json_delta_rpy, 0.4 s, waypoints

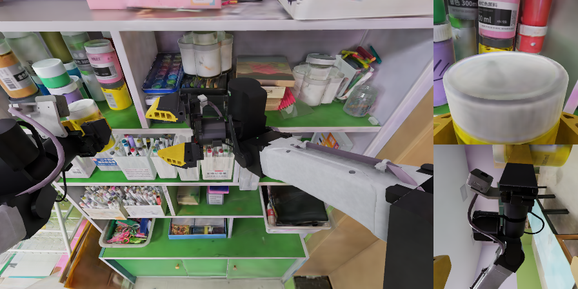R 371 126 360, -9 100 -1, -2 -1 -100, 94. L 444 316 336, 100 -5 -7, -4 -99 12, 65. Camera 72 8 617, 73 0 -69, 0 -100 -1

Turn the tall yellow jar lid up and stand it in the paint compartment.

{"right": {"position": {"x": 0.2, "y": 0.2, "z": -0.2}, "rotation": {"roll": 0.0, "pitch": 0.0, "yaw": 0.1}}, "left": {"position": {"x": 7.0, "y": 0.9, "z": 19.3}, "rotation": {"roll": 5.4, "pitch": -2.7, "yaw": 0.4}, "grip": 0.56}}
